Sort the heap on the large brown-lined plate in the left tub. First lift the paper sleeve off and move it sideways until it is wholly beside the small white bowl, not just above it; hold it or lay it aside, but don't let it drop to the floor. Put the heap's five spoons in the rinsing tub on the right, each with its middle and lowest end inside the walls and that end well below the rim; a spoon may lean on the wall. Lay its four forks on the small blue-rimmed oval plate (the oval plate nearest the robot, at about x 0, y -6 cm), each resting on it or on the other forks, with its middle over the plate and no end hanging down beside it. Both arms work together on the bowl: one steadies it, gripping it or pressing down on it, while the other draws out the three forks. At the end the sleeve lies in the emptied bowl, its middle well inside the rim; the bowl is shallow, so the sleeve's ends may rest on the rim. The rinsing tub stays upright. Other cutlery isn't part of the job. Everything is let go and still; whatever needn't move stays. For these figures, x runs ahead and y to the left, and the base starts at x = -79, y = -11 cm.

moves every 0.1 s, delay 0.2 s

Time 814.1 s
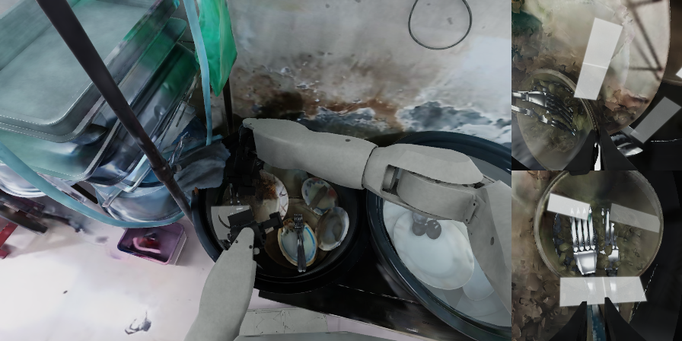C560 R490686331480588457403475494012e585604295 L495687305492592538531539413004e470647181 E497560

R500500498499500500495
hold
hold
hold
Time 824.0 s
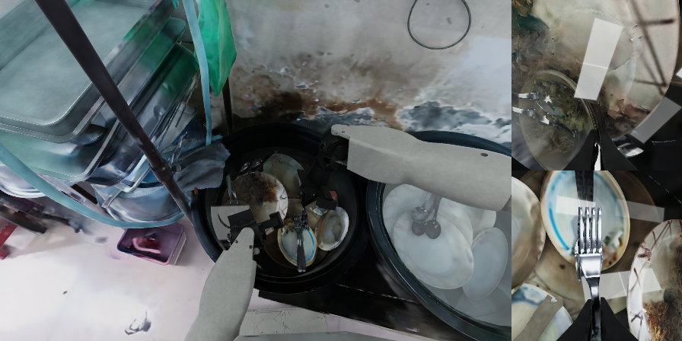C560 R540675317474589462404473504007e638593277 L495687305492592538531539413004e470647181 E497560

R497503472
R496502468
R496501475
R498506481
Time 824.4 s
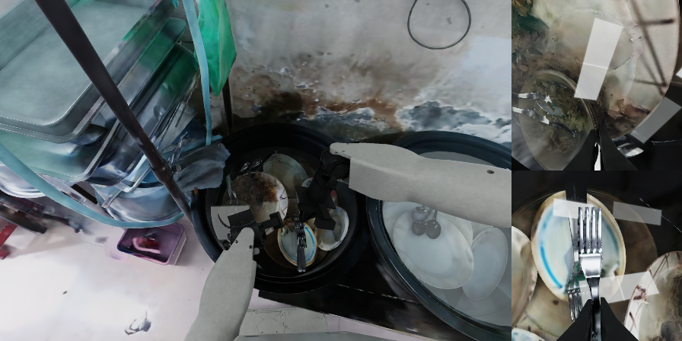C560 R538677306473589463404472504007e641595273 L495687305492592538531539413004e470647181 E497560

R499509485499501500500
R499509488
R499508489
R499506491
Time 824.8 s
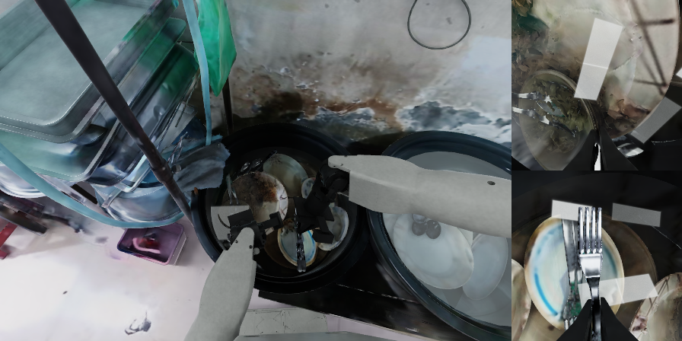C560 R536679299472588462404472505007e642597270 L495687305492592538531539413004e470647181 E497560

R499504493e500506493
R499503494e500506493
R498504492
R498503493
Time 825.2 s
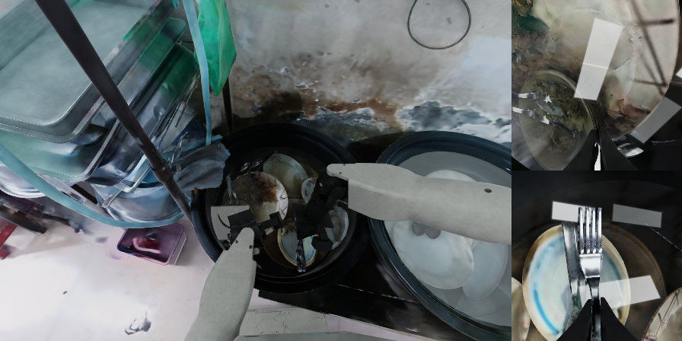C560 R536683296472588462404472505007e642599269 L495687305492592538531539413004e470647181 E497560

R499502496
R499499498
R499498499
R499497500
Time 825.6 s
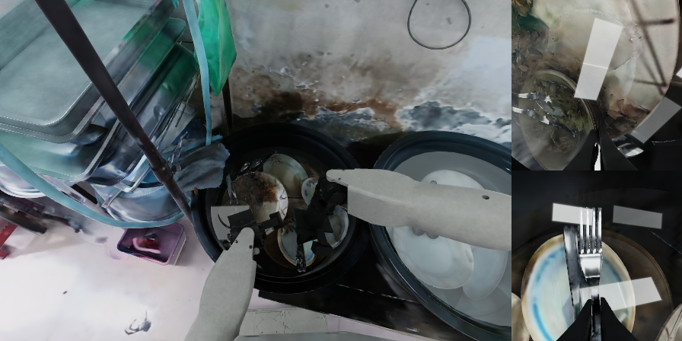C560 R536685293472588461404472505007e642601267 L495687305492592538531539413004e470647181 E497560

R499498500
R499498500
R499498500
R500498500
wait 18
R500501500
R500505500
R500504500
R500504501
R500505501
R500505500
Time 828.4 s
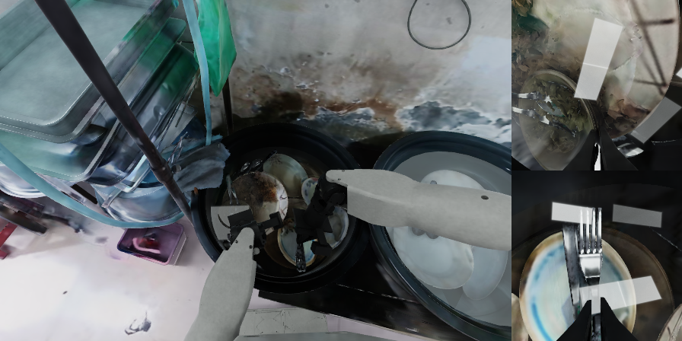C560 R536686294472588462404472506007e642601267 L495687305492592538531539413004e470647181 E497560

R500505499
R500506499
R500504500
R500505500
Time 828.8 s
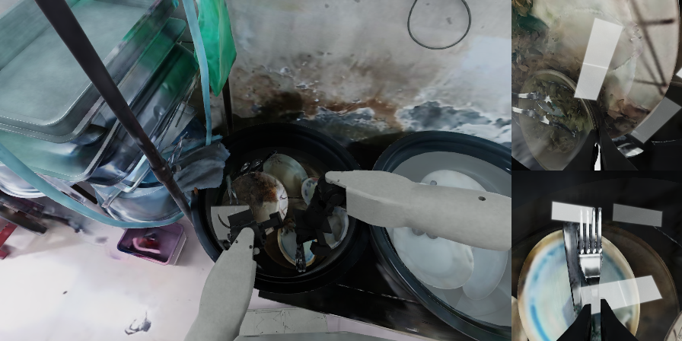C560 R536688294472588462404472506007e641601267 L495687305492592538531539413004e470647181 E497560

R500506500
R500505500
R500502499
R500500500
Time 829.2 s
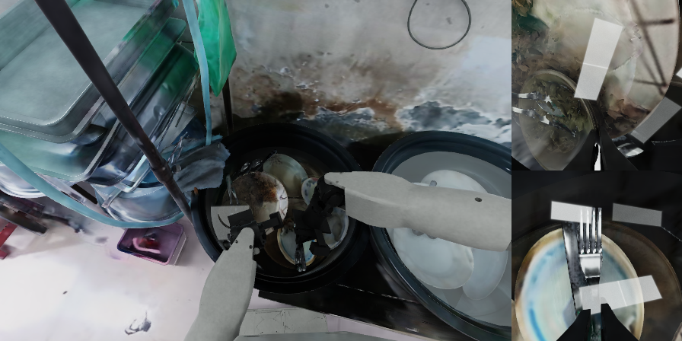C560 R536689294472588462404472506007e641602267 L495687305492592538531539413004e470647181 E497560

hold
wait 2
R500500500500500500514
R500500500500500500511
R501500500500500500508
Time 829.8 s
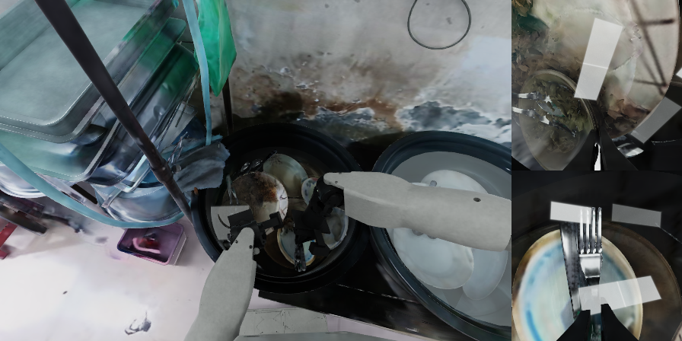C560 R536690294471588462404471506008e640602267 L495687305492592538531539413004e470647181 E497560

hold
hold
hold
hold
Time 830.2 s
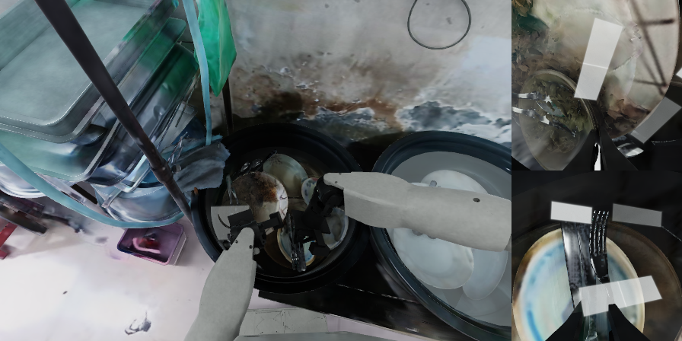C560 R536690294472588462404472506017e640602267 L495687305492592538531539413004e470647181 E497560

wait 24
R504486510500500500513
R508474520500500500513
R509467534501498501508
R510462549504497502500
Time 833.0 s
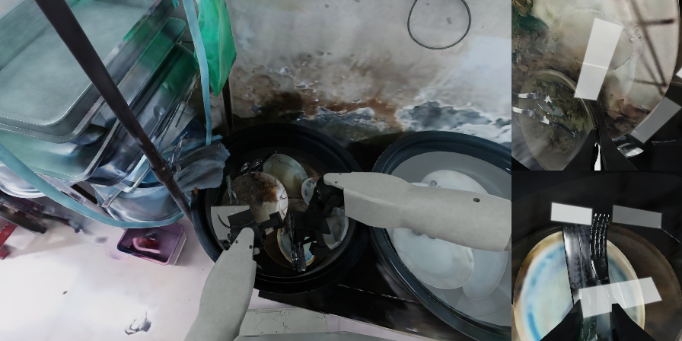C560 R536689294472588461404472506025e640602267 L495687305492592538531539413004e470647181 E497560

R506472550505495502500
R504484544504494502500
R502491540504493502500
R494491537504492503500
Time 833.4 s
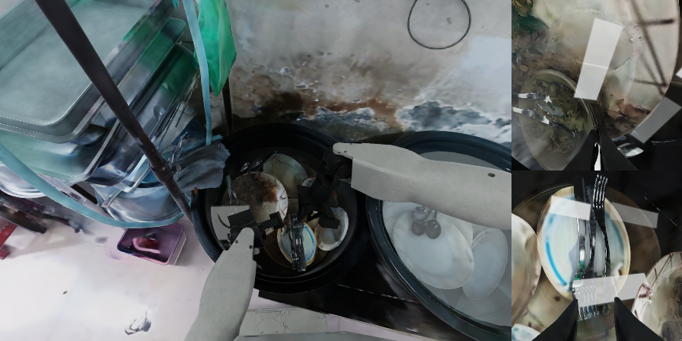C560 R540677311471588463405469499029e641596272 L495687305492592538531539413004e470647181 E497560

R489490537504492504500
R487489537504492504500e480457542
R480490533505492503500e474438554
R473486536506490503500e465425562
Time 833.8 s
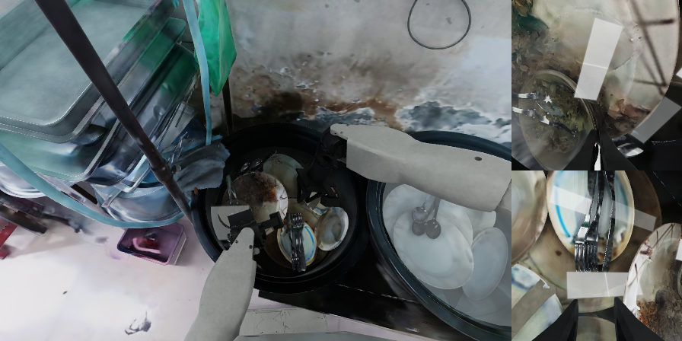C560 R540677322472588463407466489029e636595277 L495687305492592538531539413004e470647181 E497560

R465484543507489504500e456428562
R456483542508488504500e450440556
R448483539509487504500e447452549
R443484535508487504500e446466541
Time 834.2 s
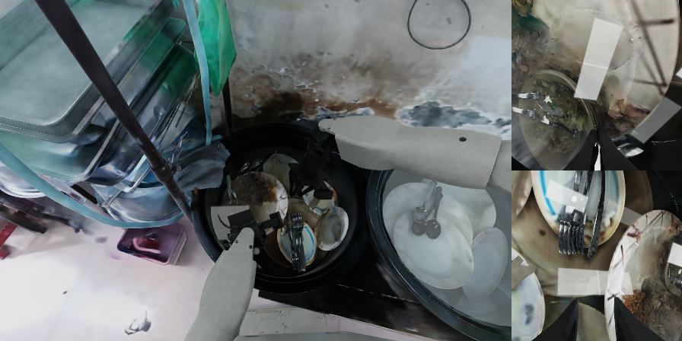C560 R534676327471588463409462482029e629585289 L495687305492592538531539413004e470647181 E497560

R441486524507488504494e449480532
R444491512504490503494e456493521
R453497502502492502490
R460504494501495502494
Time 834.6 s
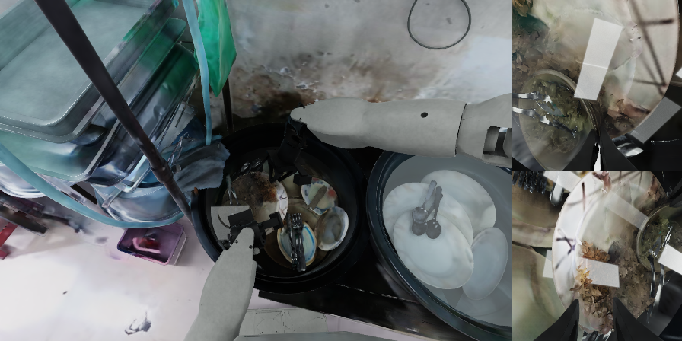C560 R520673337471590468413461469028e616575301 L495687305492592538531539413004e470647181 E497560

R463509490500496501500 L501502501e500500500
R466509491 L501502501e501497500
R475505492500498501500
R482506492e490517495
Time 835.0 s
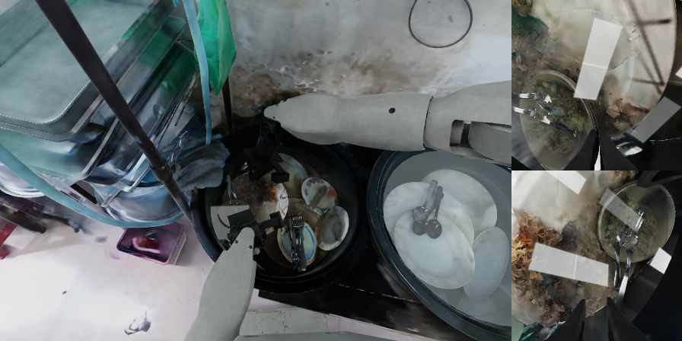C560 R502672338471590468417460461017e603576305 L496686305492592538531539413004e470647181 E497560

R489511493e494521492
R495516494
R497516491
R495510494
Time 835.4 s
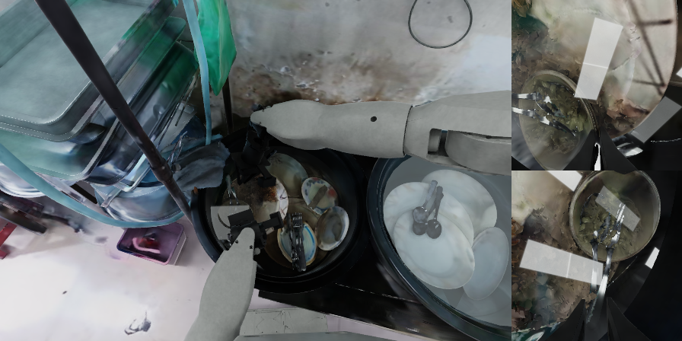C560 R494674335470590468418458460017e598581305 L496686305491592538530539413004e470647181 E497560

R493506495e496511495
R494504497e497511495
R495504499
R497506497
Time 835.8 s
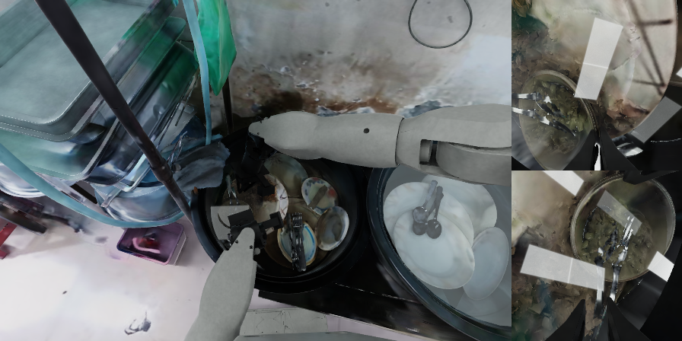C560 R494680332471590467418459460017e596586303 L496686305491592538530539413004e470647181 E497560

R497506496
R497502497
R498500499
hold
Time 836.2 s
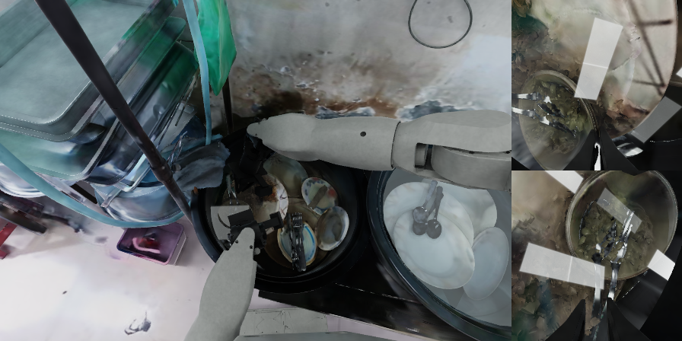C560 R492681333471590468418459460017e595588302 L496686305492592538530539413004e470647181 E497560

hold
R499498500
R499498500
R499498499
R499498499 L500498500
hold
L500498500
L500498500
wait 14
R499501500
R498504500
R497506499
R496507497
R497507497
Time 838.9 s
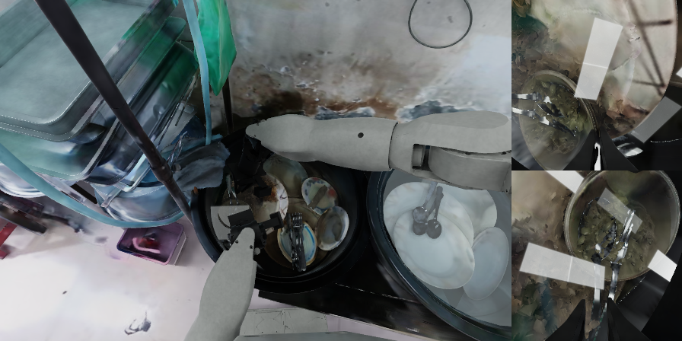C560 R491683333471590468418459460017e594589302 L496686305492592538530539413004e470647181 E497560

R497506498
R498503499
R498503499
R497505498
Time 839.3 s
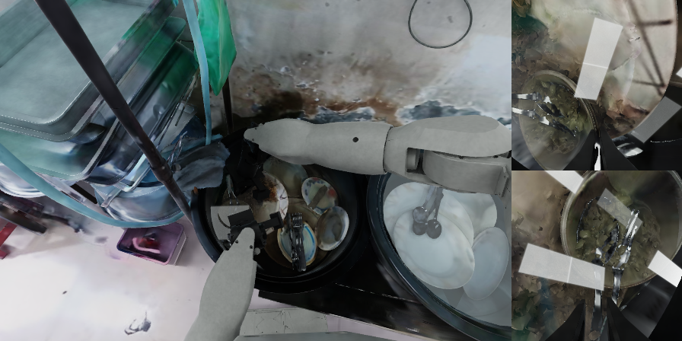C560 R490685332471590468418459460017e593591302 L496686305492592538530539413004e470647181 E497560

R498504498e498507496
R498504497e499508495
R498504497
R499504499
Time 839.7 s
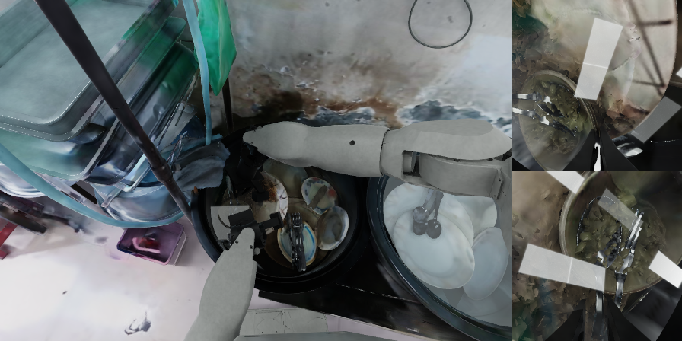C560 R490687331471590468418459459017e592592301 L496686305492592538530539413004e470647181 E497560

R498503499
R497501499
R498499500
R499499500501500500494
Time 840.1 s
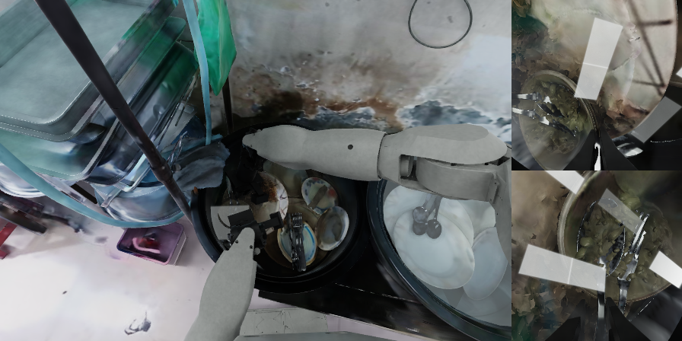C560 R490690331471590468418460460017e591594300 L496686305492592538530539413004e470647181 E497560

R500498500501500500494
R500498501500500500491
R500498501500500500493
R500499500500500500495
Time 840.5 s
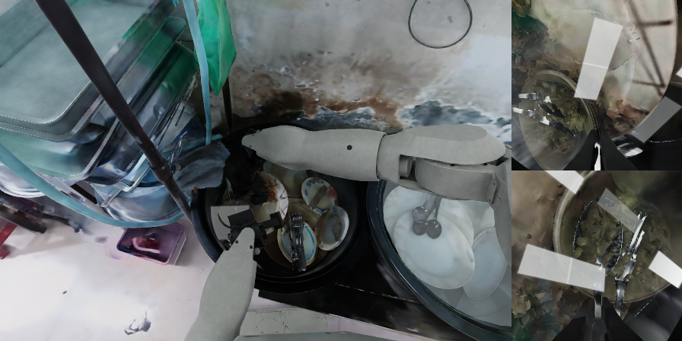C560 R489690330471590468418459459010e591594300 L496686305492592538530539413004e470647181 E497560

R500499500500500500495
R500499500500500500495
R500498500500500500504
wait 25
R507492502
R513485504
R521471514
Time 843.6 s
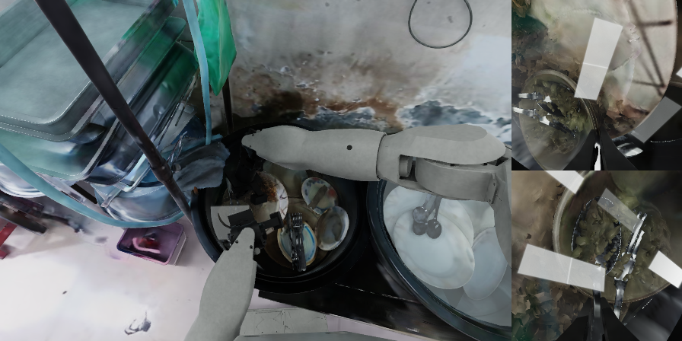C560 R489690330471590468418460459008e591593300 L496686305492592538530539413004e470647181 E497560

R527460526
R529454533501505499500 L499498500
R529453531501510497500e529466507
R530464519499515496500
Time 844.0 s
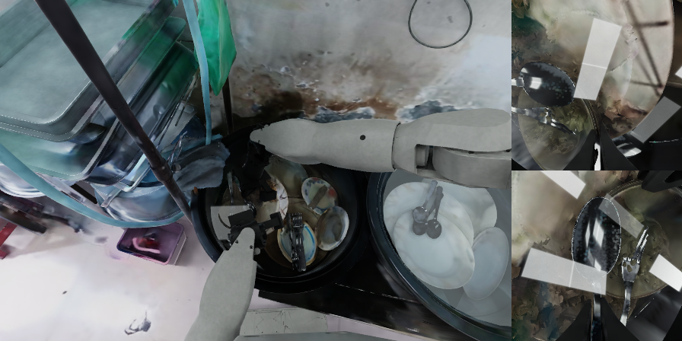C560 R497683332473590466417460460008e597586303 L496686305492592538530538413004e470647181 E497560

R531476510498518495500
R532485498496518493500e534498489
R532483500497518493500e535505485
R529482501497520495500
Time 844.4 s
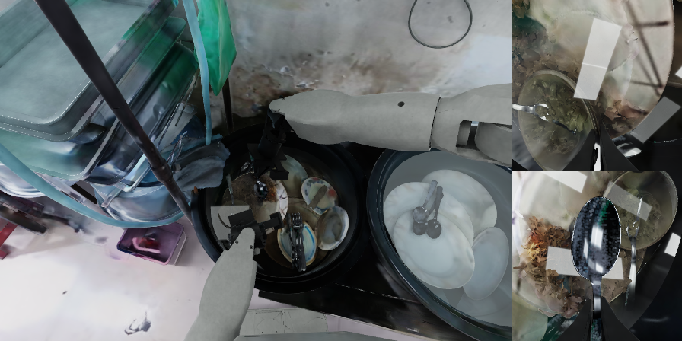C560 R506670340472591471410464476008e606576304 L496686305492592538530538413004e470647181 E497560

R533487498497519494500
R532482502497519494500e531505483
R531478505498519494500e530510480
R529479504497521495500
